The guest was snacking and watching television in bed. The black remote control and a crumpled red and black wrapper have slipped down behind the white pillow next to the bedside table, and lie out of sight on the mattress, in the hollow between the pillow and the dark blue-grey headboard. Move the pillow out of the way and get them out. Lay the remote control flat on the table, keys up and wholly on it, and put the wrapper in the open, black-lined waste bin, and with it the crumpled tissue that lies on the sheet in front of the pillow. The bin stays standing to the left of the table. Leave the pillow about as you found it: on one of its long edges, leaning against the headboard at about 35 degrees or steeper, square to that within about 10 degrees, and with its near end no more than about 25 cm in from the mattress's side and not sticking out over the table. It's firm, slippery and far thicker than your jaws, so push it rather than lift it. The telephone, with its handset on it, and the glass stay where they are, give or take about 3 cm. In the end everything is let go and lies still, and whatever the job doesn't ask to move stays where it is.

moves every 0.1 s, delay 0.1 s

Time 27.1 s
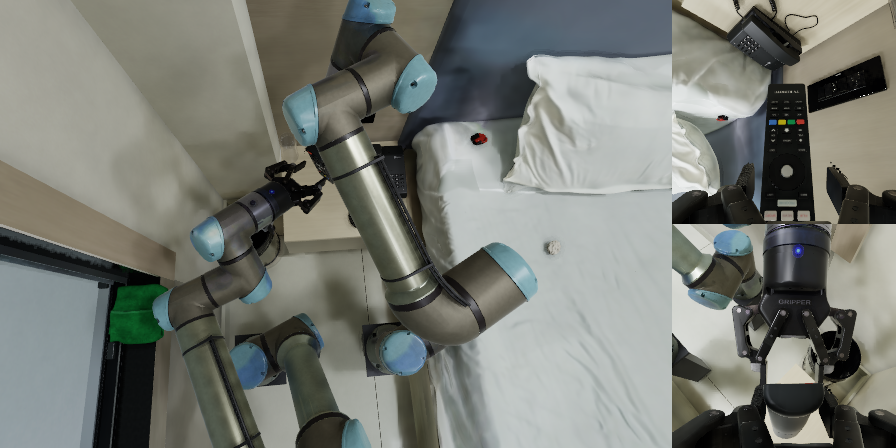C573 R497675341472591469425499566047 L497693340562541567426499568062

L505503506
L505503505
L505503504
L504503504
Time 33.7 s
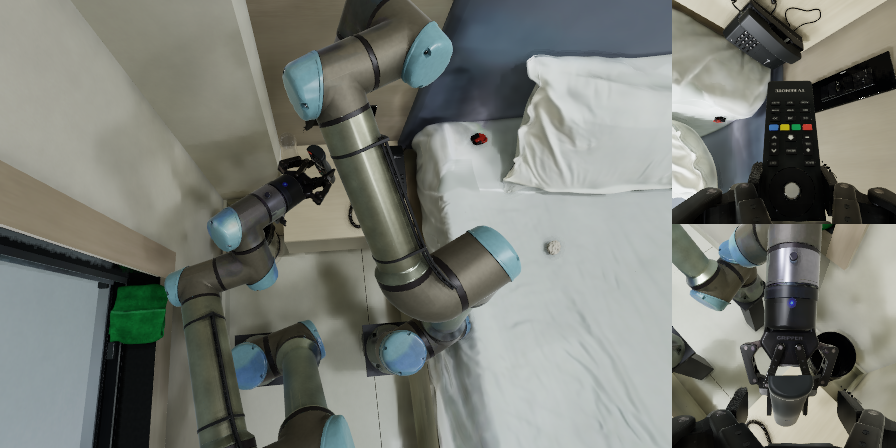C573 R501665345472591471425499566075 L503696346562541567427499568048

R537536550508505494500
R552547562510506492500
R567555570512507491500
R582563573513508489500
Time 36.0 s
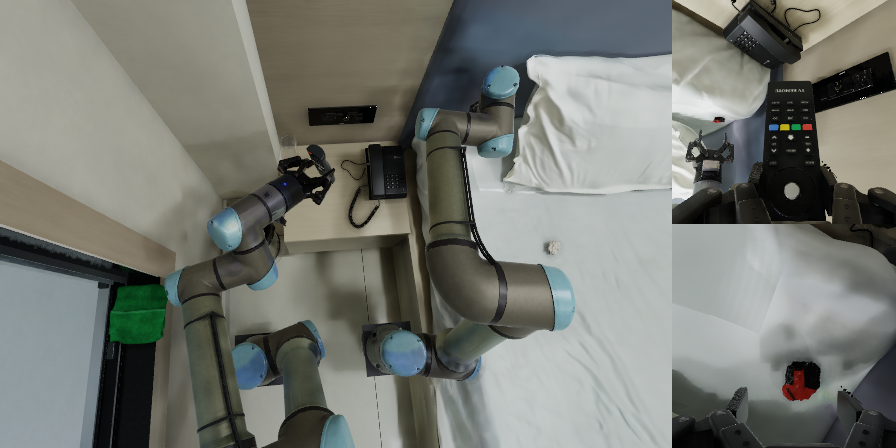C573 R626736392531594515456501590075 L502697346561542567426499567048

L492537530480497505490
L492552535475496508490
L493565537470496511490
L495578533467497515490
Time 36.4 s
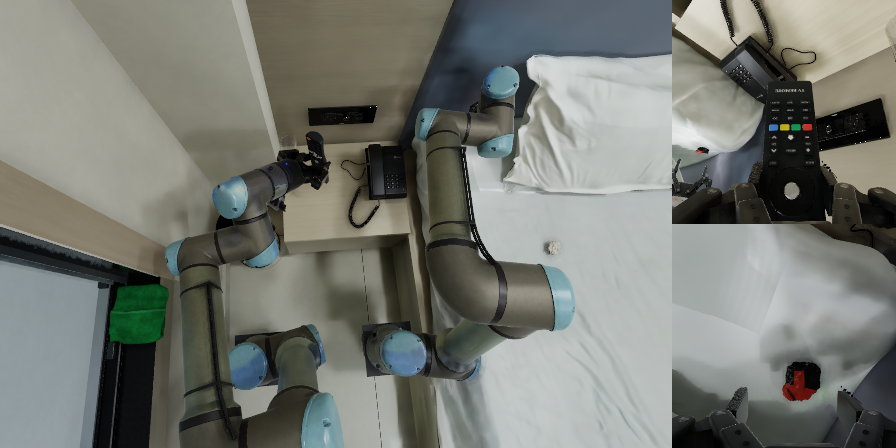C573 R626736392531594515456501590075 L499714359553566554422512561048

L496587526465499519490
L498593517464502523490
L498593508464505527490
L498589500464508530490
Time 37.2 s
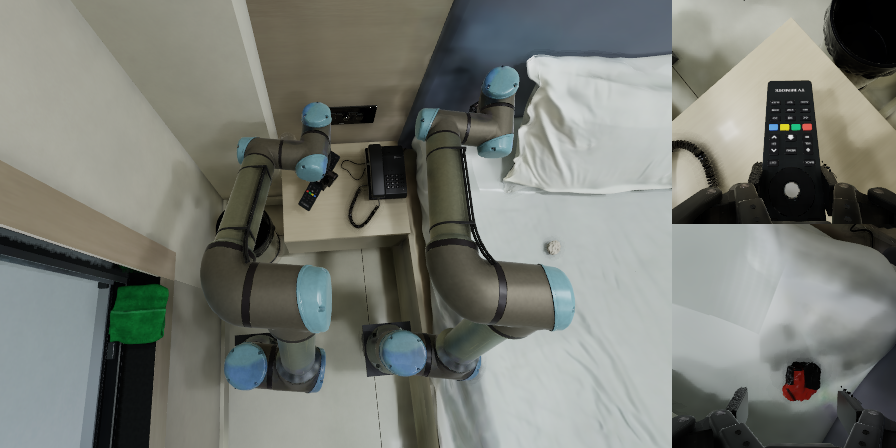C573 R626736392531594515456501590075 L497772364494598481422508562048

L499541494481516525490
L499532497485514521490
L500523498489512516490
L500513499493507510490
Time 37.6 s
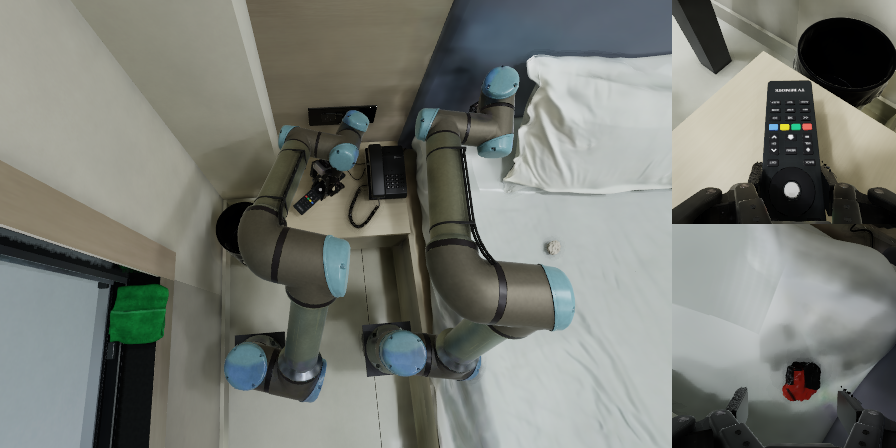C573 R626736392531594515456501590075 L496787362458583463435501576048

L501505499497503504490
hold
hold
hold
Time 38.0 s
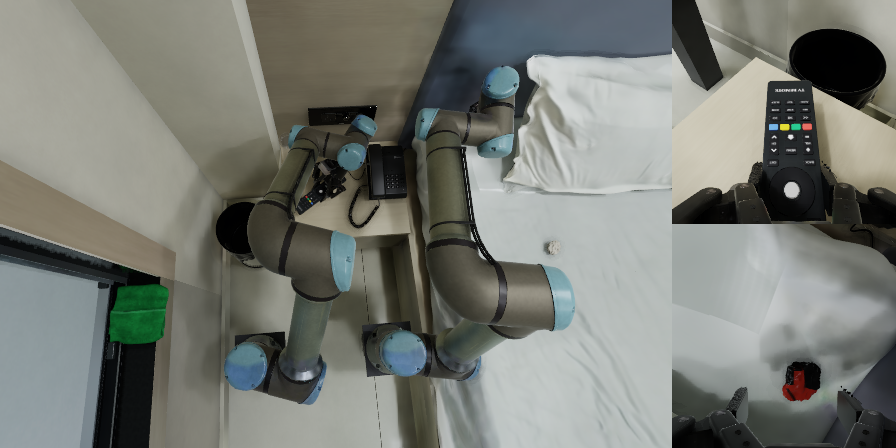C573 R626736392531594515456501590075 L496789362454580462437500577048

hold
L501506500
L501512500
L500517500
L500515499
L500513499
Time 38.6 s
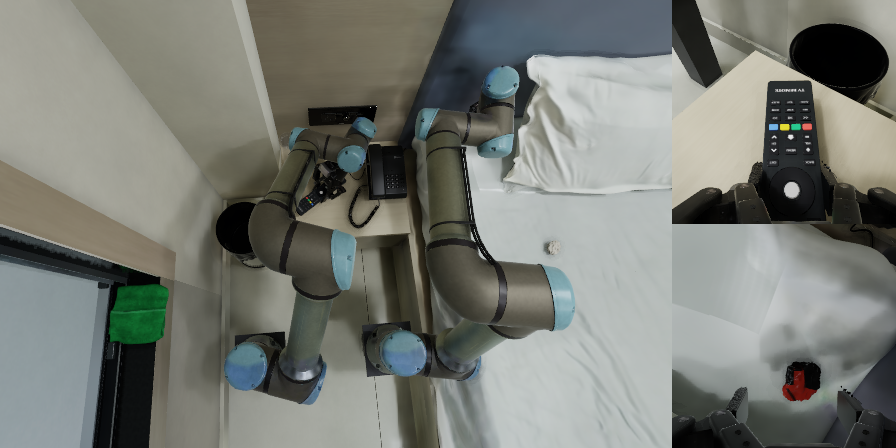C573 R626736392531594515456501590075 L496793362454580462437500577048

L500511500
L500508500
L500504500
L500502499500500500518
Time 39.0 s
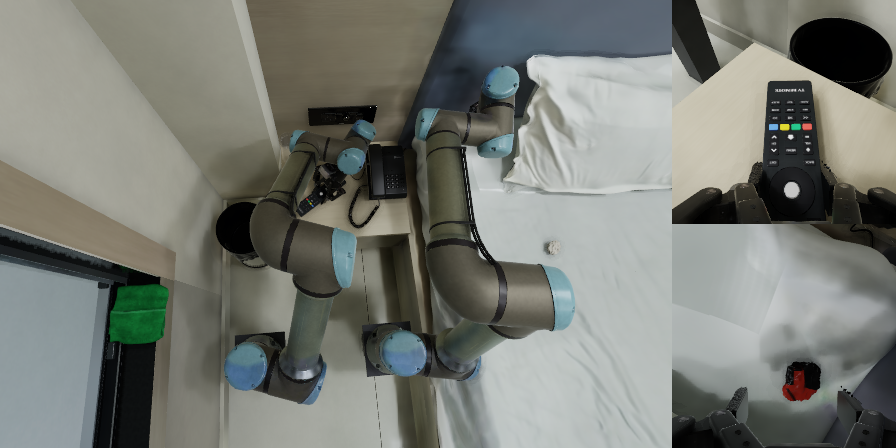C573 R626736392531594515456501590075 L496795362454580462437500577048

L500502499500500500518
L500502499500500500518
L500500500500500500514
hold
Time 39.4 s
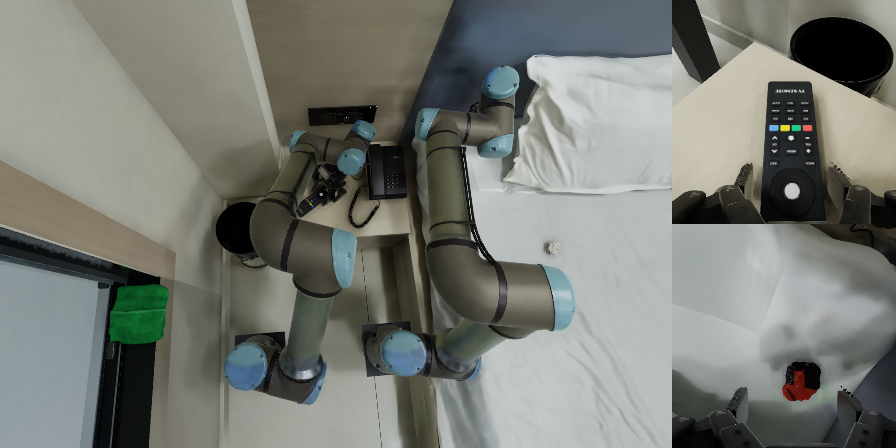C573 R626736392531594515456501590075 L496796362454580462437500577065

hold
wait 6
L501495501
L503489503
L504484504
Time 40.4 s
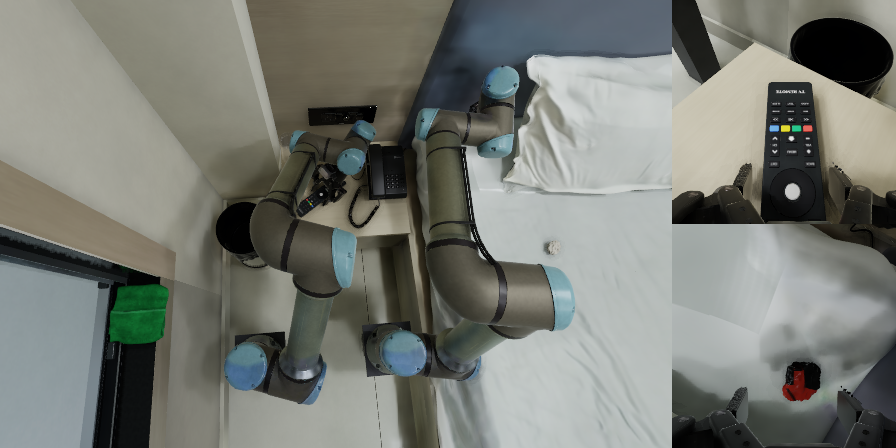C573 R626736392531594515456501590075 L496795362454580462437500577065

L505482504
L505482504
L505483505
L504483505
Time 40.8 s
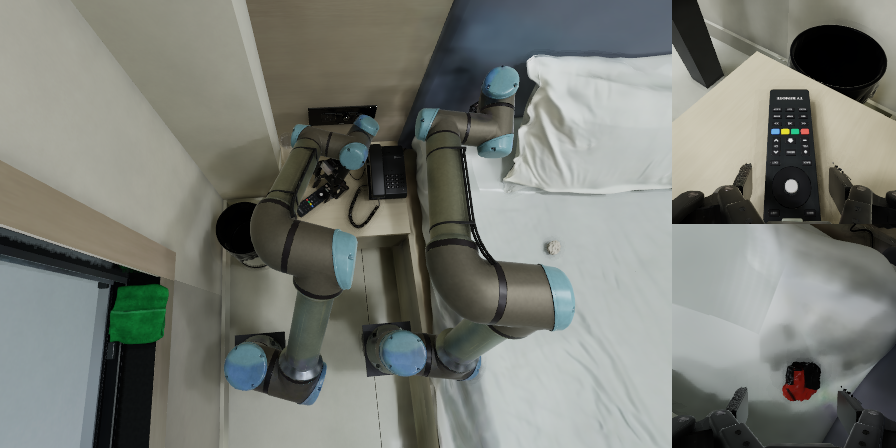C573 R626736392531594515456501590075 L498790364454580462437500577065

L504483504
L503486503
L502492502
L501497501
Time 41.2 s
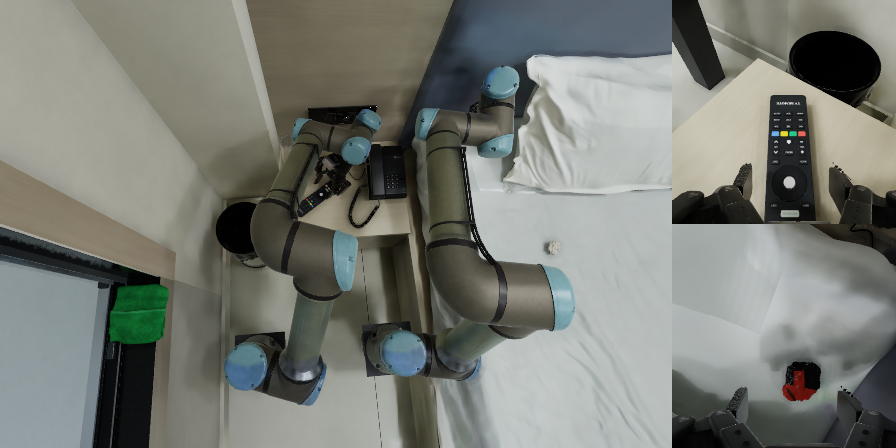C573 R626736392531594515456501590075 L499785365454580462437500577065

L501498500
hold
hold
hold
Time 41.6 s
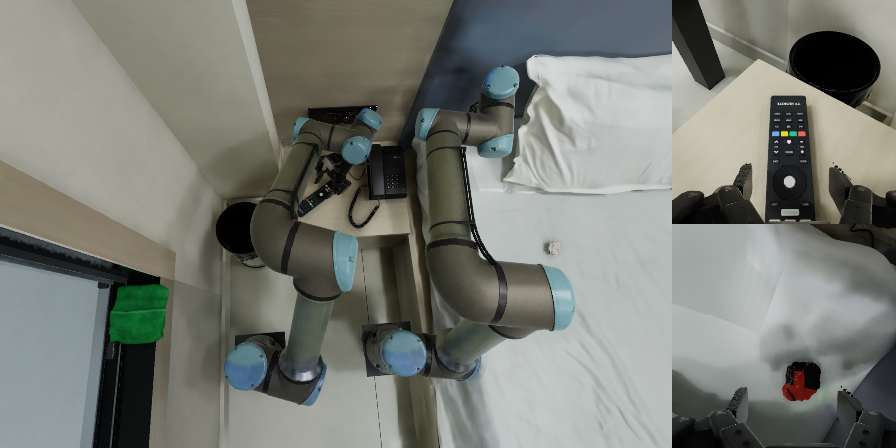C573 R626736392531594515456501590075 L499784365454580462437500577065

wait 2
L497495501
L488481503502497498500
L474459505505493496500
L460437504509489494500
L449420500512486492500
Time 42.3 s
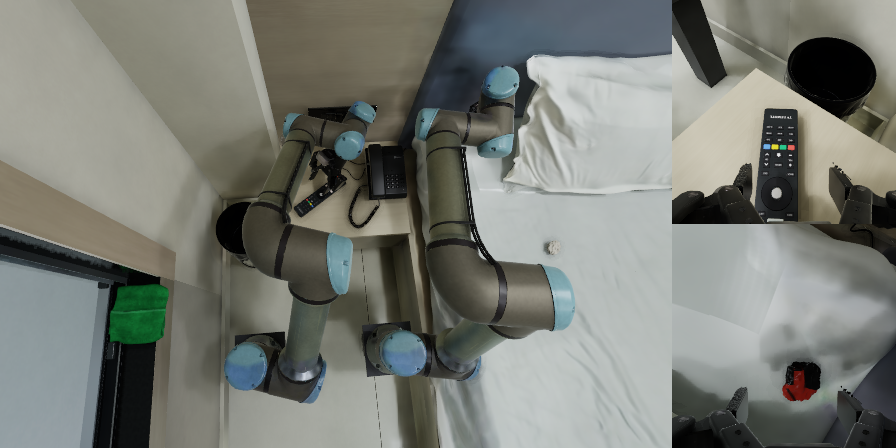C573 R626736392531594515456501590075 L494775366459583463433499574065

L439407493514484491500
L432398483516482490500
L430394471518481491500
L431393458520480492500
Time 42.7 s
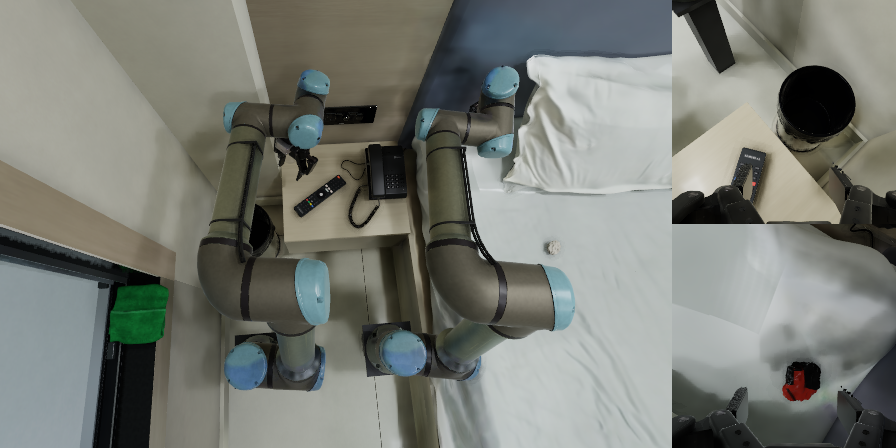C573 R626736392531594515456501590075 L471741363475593473418495558065

L437396447522480493500
L444403437522481494500
L455412430523482495500
L466423428522483497500
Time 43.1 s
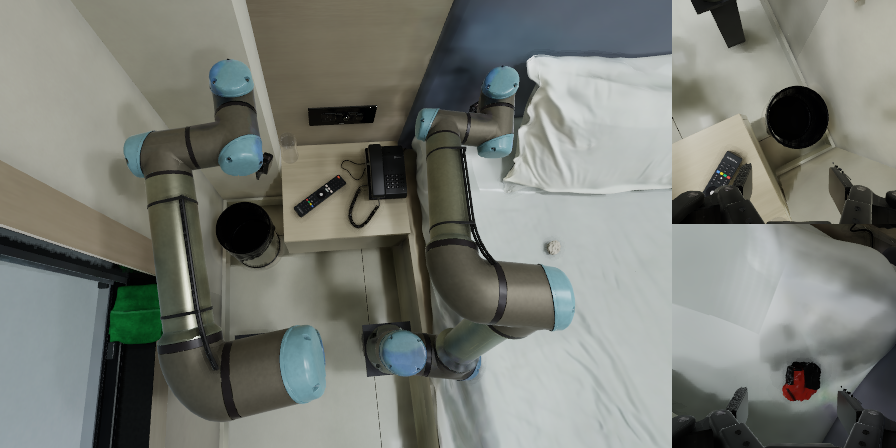C573 R626736392531594515456501590075 L449703343488599495406490533065

L478435429521484499500
L488447435518486500500
L496459443516489501500
L500469453513491501500
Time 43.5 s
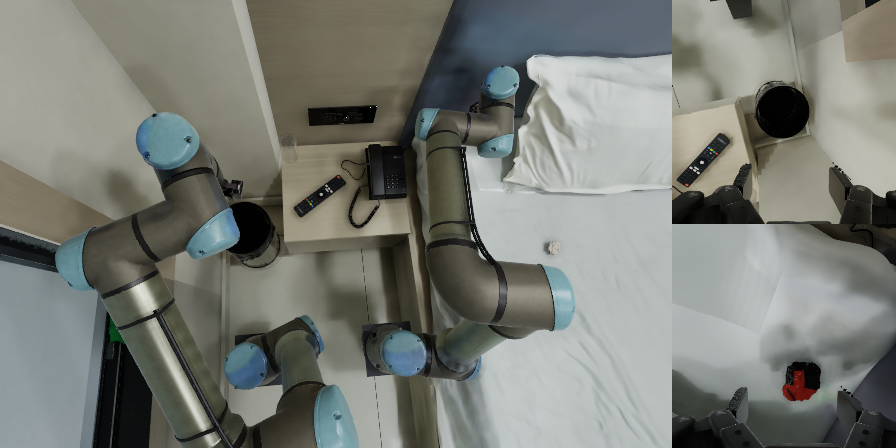C573 R626736392531594515456501590075 L441678315488597521401486509065

L502480465509493501500
L502489479505496501500
L502496492
hold
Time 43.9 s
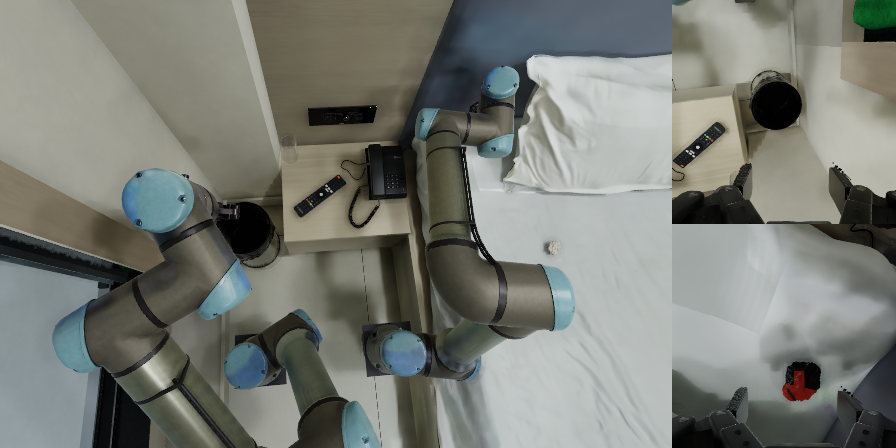C573 R626736392531594515456501590075 L442672306485594529401484502065

hold
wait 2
R501506502500501502500
R503511504499502504500
R504516506498503505500
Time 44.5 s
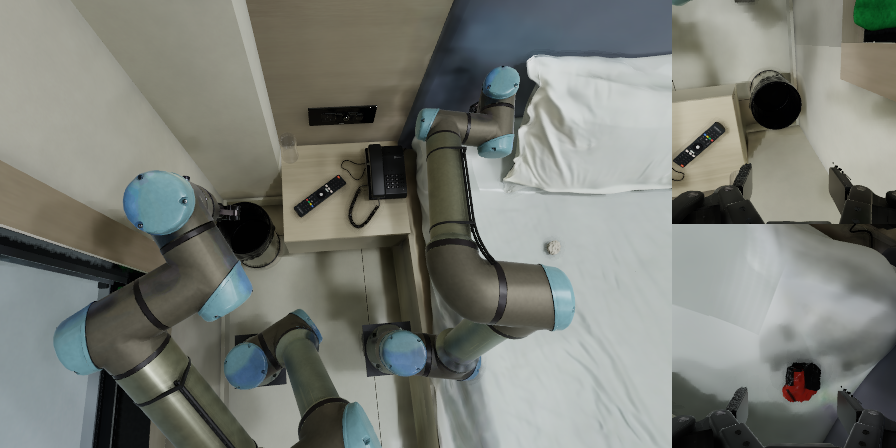C573 R626737392529594514456500590075 L442672306485595529401484502065

R504516506497503505500
R504516505497503505500
R504512504498502504500
R504512504498502504500
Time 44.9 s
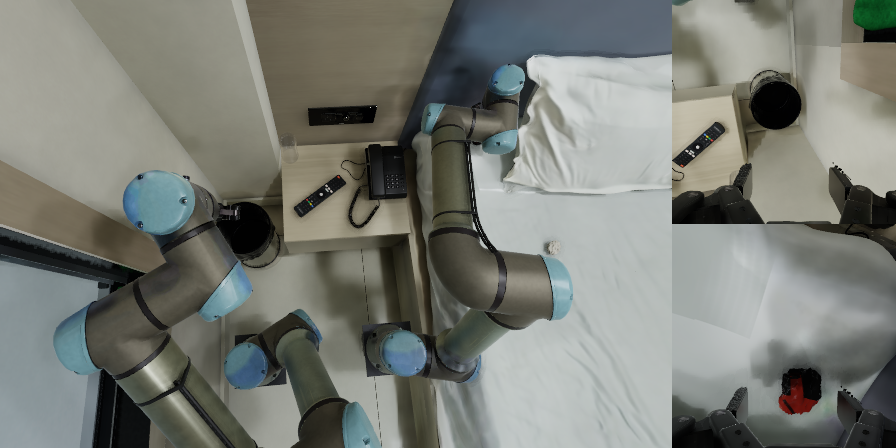C573 R628743394524597510459500591075 L442672306485595529401484502065

R504513505498502504500
R504516506498502505500
R504516506498502505500
R504516506498503505500
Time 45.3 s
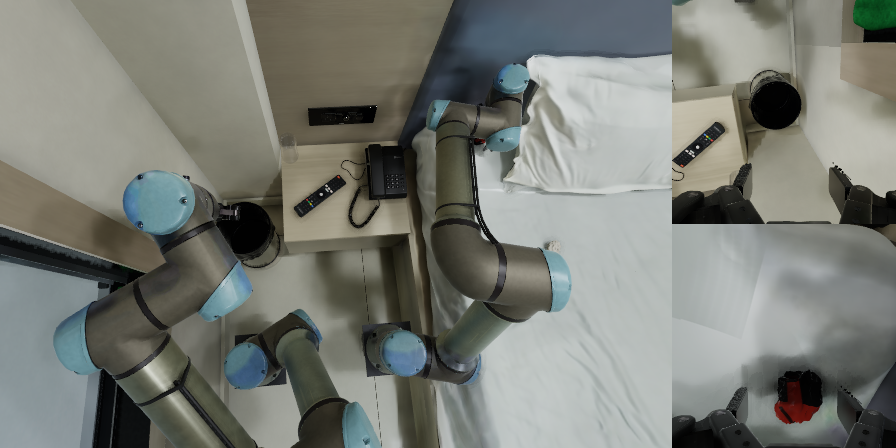C573 R629747396519598508462500592075 L442672306485595529401484502065

R504512505498502504500
R502507502499501502460
R501503501500500501460
R500501500500500500460
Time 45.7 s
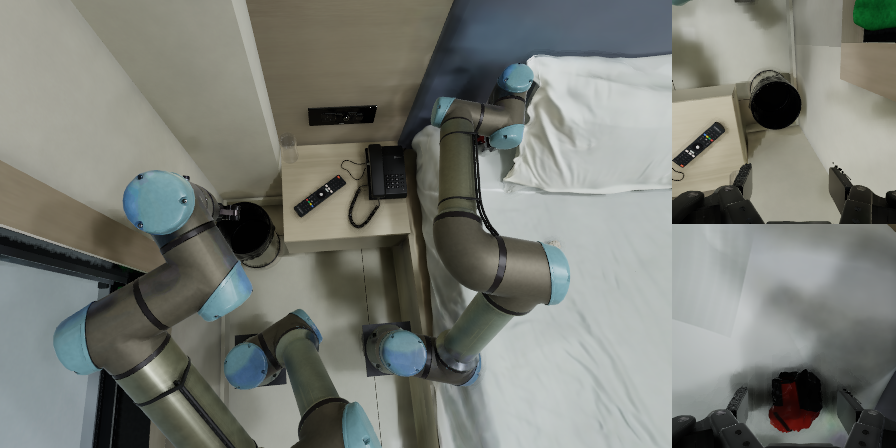C573 R630751397515599506464500593067 L442672306485595529401484502065

R500500500500500500460
R500501500499500500460
R500501500500500500461
R500501501500500500461
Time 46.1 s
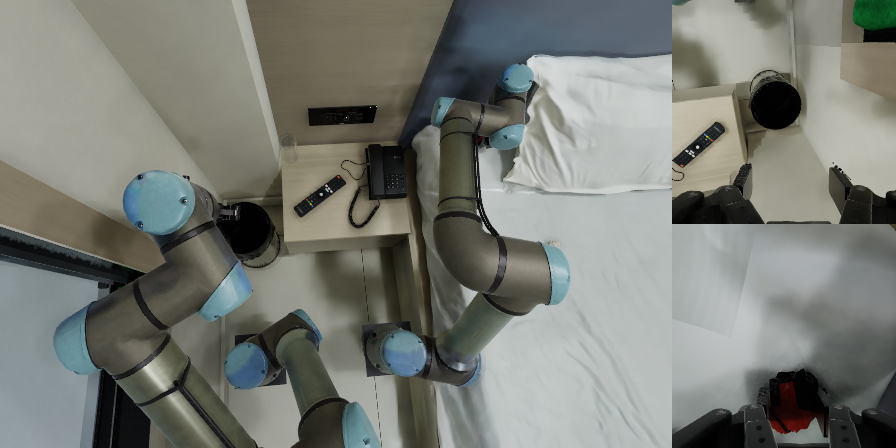C573 R630751397515599505464500593039 L442672306485595529401484502065

R499501500500500500462
hold
hold
hold
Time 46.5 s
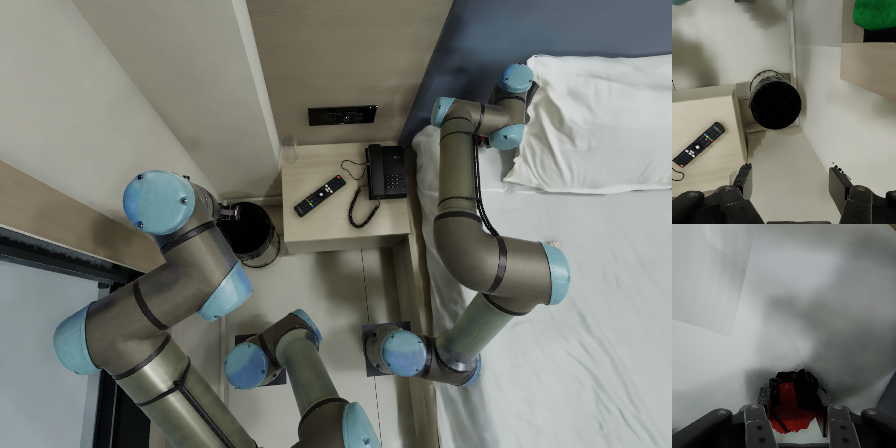C573 R630751397515599506464500593038 L442672306485595529401484502065

hold
R499495498
R499490495
R498485493
R498482494
R498482494
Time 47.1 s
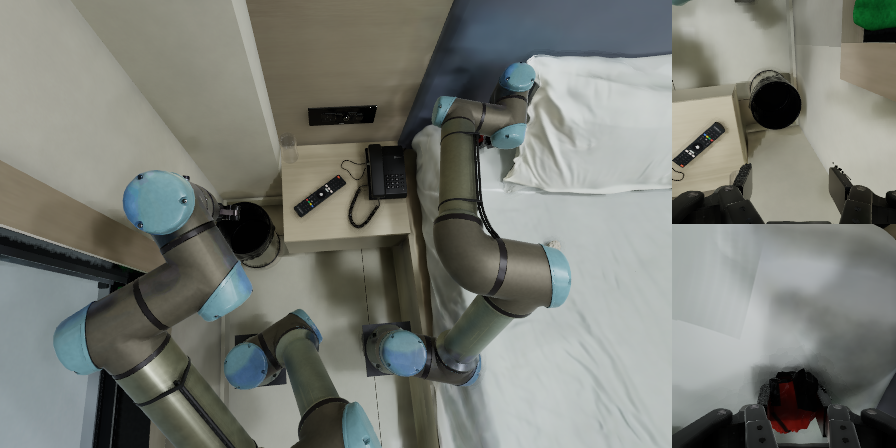C573 R630748395514599505464501593038 L442672306485595529401484502065

R498482494
R499482493
R499482493
R499486496
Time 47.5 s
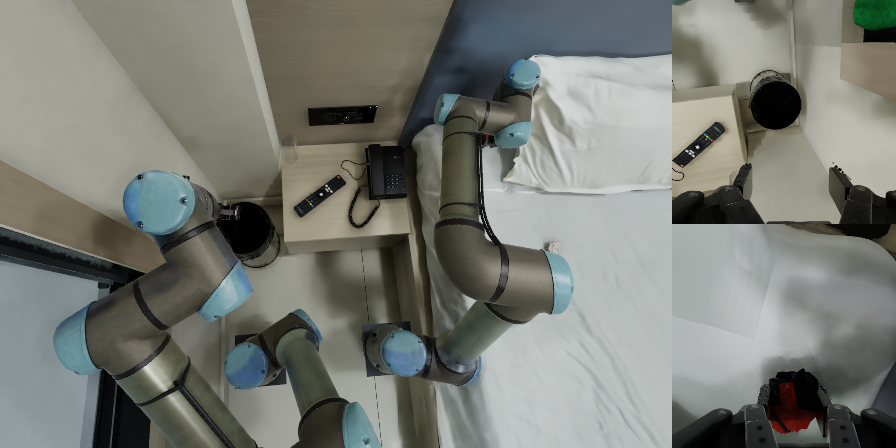C573 R629743393514599505464501593038 L442672306485595529401484502065

R499487495
R499487493
R499484490
R499486489
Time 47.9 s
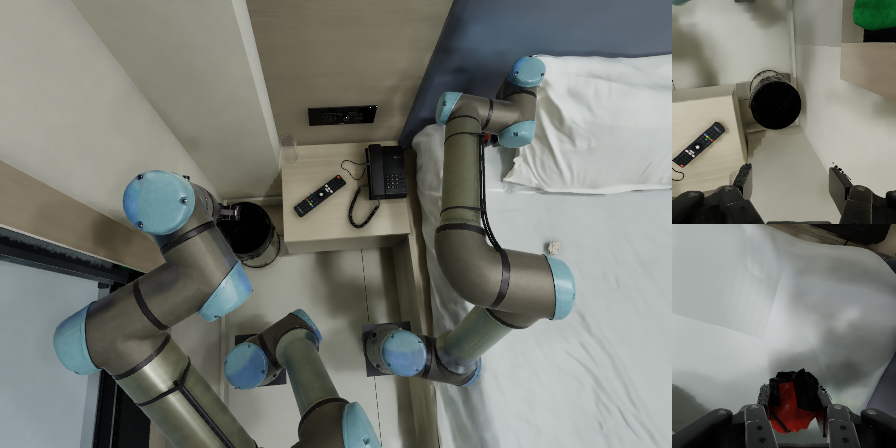C573 R629738391514599505464501593038 L442672306485595529401484502065

R499486489
R499486489
R499485489
R499485489
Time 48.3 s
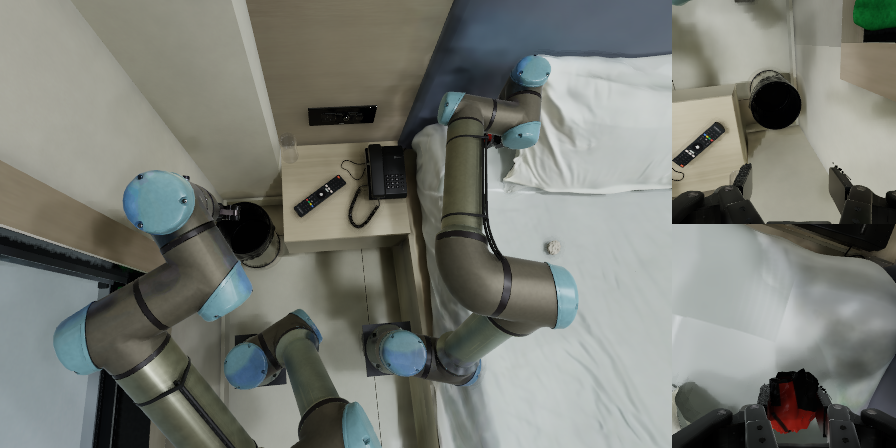C573 R628734387514599505464501593038 L442672306485595529401484502065

R500490492
R500490493
R499489492
R498485490
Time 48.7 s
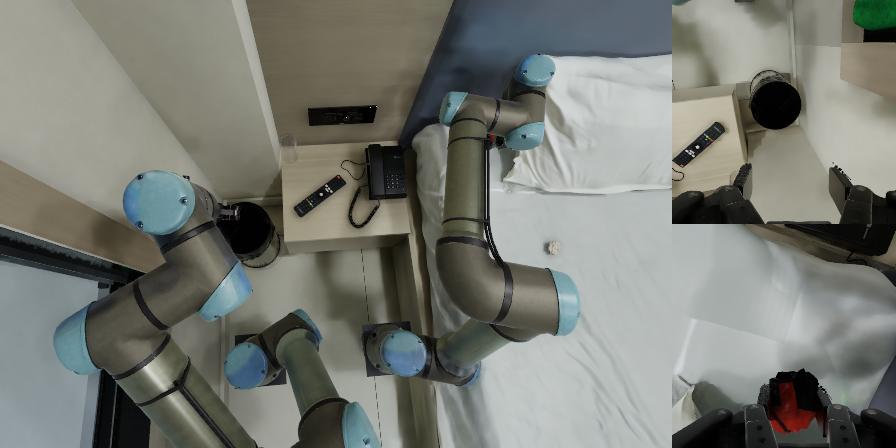C573 R628730384514599505464501593038 L442672306485595529401484502065

R498484490
R498485490
R497485490
R497485490
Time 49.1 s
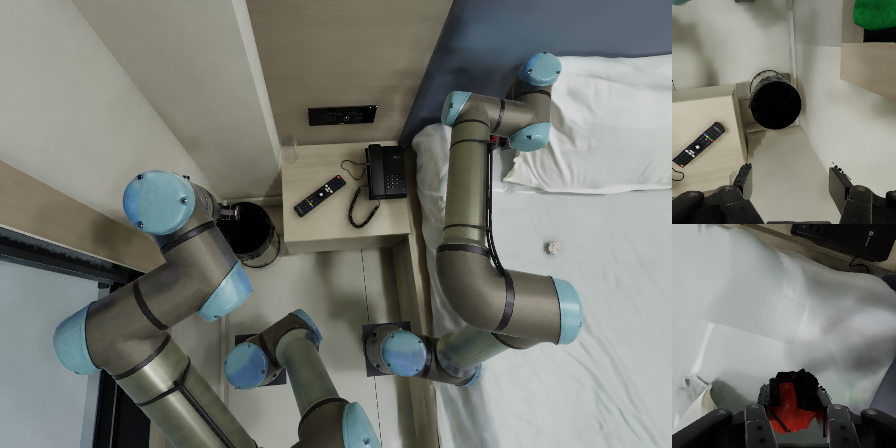C573 R627725381514599505464501593038 L442672306485595529401484502065

R497484490
R498489493
R499494497
R500497500
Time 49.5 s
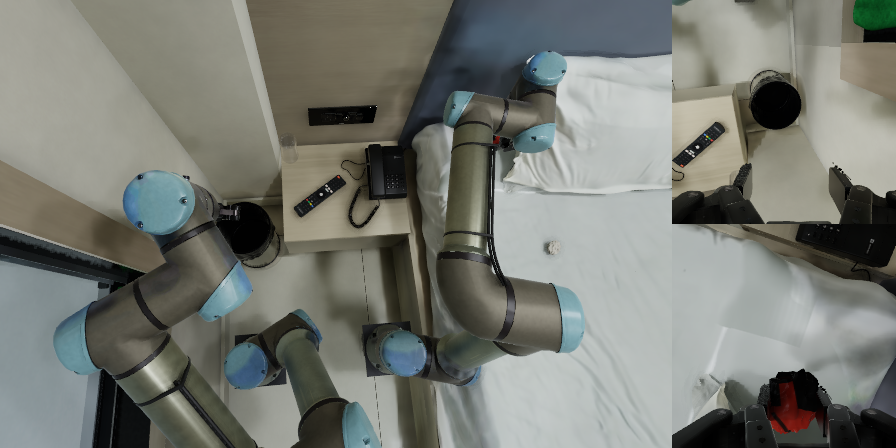C573 R626721378514599505464501593038 L442672306485595529401484502065

R500498500
hold
hold
hold
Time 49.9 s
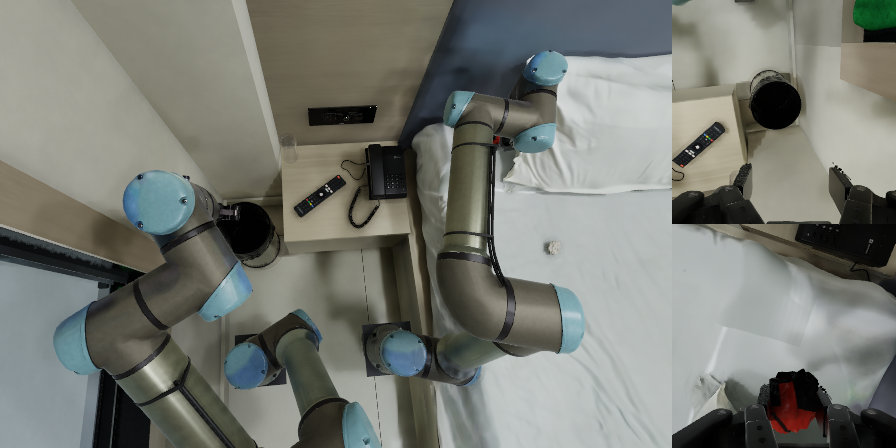C573 R626721378514599505464500593038 L442672306485595529401484502065

hold
R494502504500498500490
R476509514500494500490
R450521528499486501490
R420533540498479501490
R393543546497472502490
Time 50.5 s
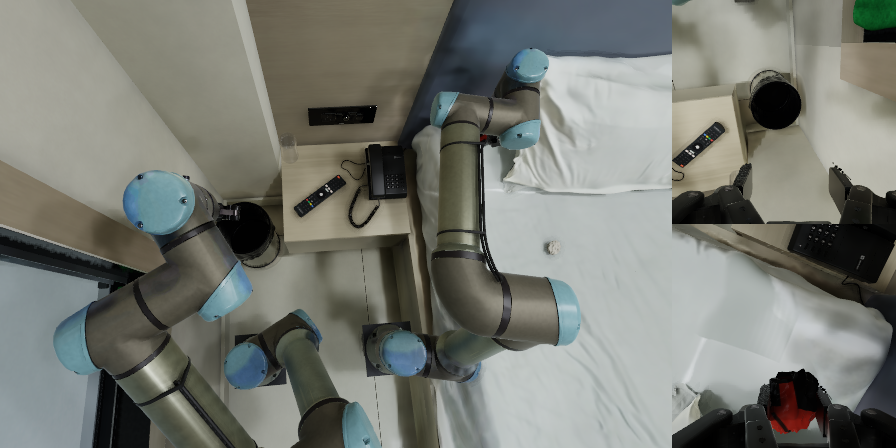C573 R615725384513599507454500589038 L442672306485595529401484502065

R367551545497468501490
R409536527498478501490
R396539519497475501490
R371547511497469502490
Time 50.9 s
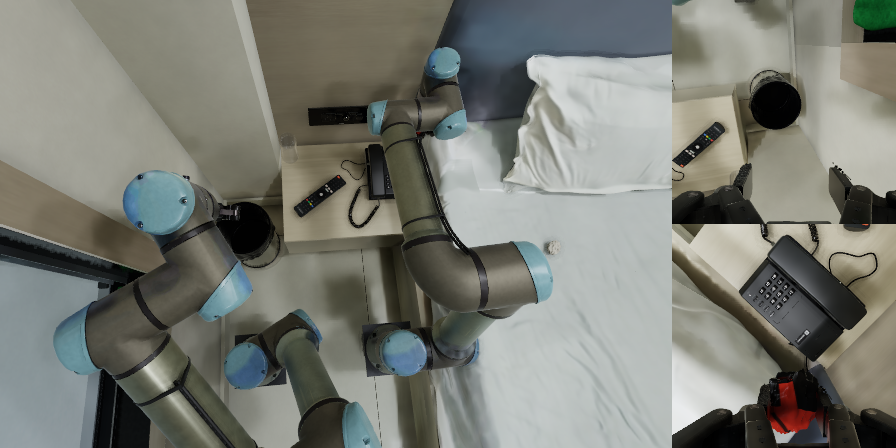C573 R576739398510599508427502569038 L442672306485595529401484502065

R385542509497473501490
R382544495497473501490
R363551481497468500490
R378545481497471501490
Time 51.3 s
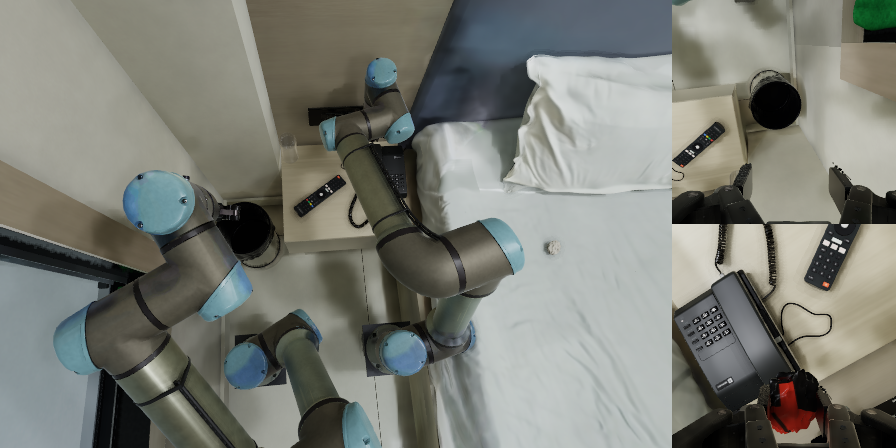C573 R532755400505600507408502539038 L442672306485595529401484502065

R385544467497472500490
R375549450497468501490
R389544454497472500490
R403541446497473500490
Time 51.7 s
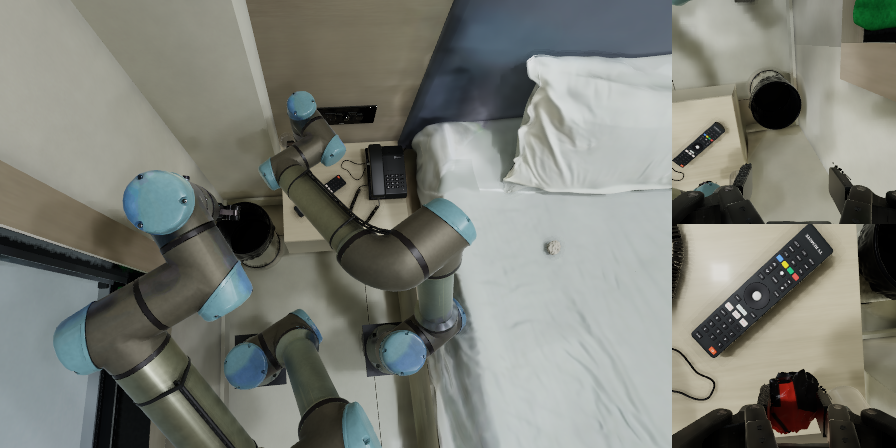C573 R484772386502600505400502499038 L442672306485595529401484502065

R402543434497472500490
R414538440498475500490
R431534441498479500490
R436533437498479500490
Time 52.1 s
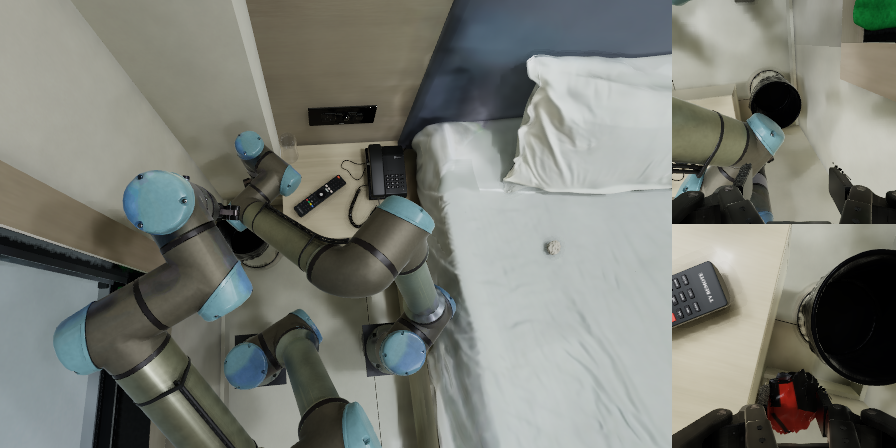C573 R452785366500600503405501468038 L442672306485595529401484502065

R424539420497474500490
R449529438498480499490
R471519461499488499490
R488510483499495500490
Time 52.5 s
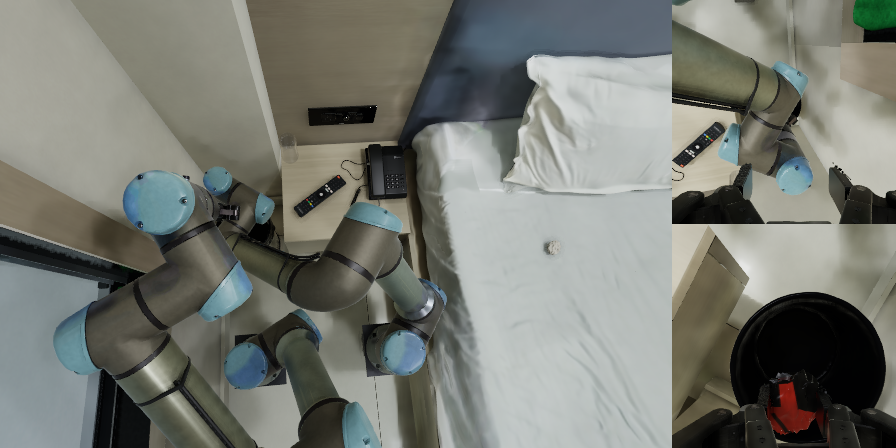C573 R430796342500600501417500444038 L442672306485595529401484502065

R498504496
R501502499
R501502501
R501501501
